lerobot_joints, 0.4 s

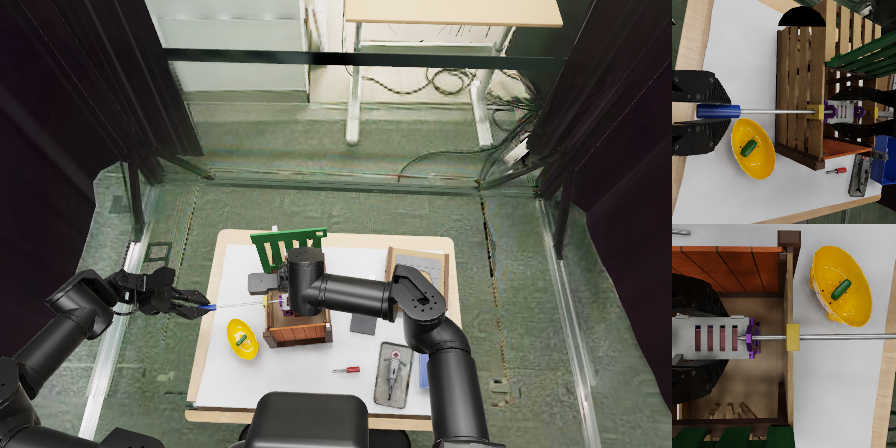R joints -76 -4 97 -78 -29 64 47, 436 83 104, -1 9 -100, 99 14 0, 45. L joints -64 79 -91 -86 36 -5 -57, 399 336 144, 8 -59 -81, -99 -14 0, 17. Camera 65 -44 1292, 47 2 -88, 4 -100 0
{"right_j1.pos": -75.6, "right_j2.pos": -3.6, "right_j3.pos": 96.9, "right_j4.pos": -78.1, "right_j5.pos": -28.7, "right_j6.pos": 63.7, "right_j7.pos": 47.0, "right_grip.pos": 42, "left_j1.pos": -64.4, "left_j2.pos": 78.9, "left_j3.pos": -90.6, "left_j4.pos": -85.7, "left_j5.pos": 35.7, "left_j6.pos": -5.1, "left_j7.pos": -56.8, "left_grip.pos": 16}

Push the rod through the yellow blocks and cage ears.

{"right_j1.pos": -75.6, "right_j2.pos": -3.6, "right_j3.pos": 96.9, "right_j4.pos": -78.1, "right_j5.pos": -28.7, "right_j6.pos": 63.7, "right_j7.pos": 47.0, "right_grip.pos": 0, "left_j1.pos": -65.7, "left_j2.pos": 76.6, "left_j3.pos": -90.3, "left_j4.pos": -93.5, "left_j5.pos": 36.0, "left_j6.pos": 3.7, "left_j7.pos": -52.2, "left_grip.pos": 0}
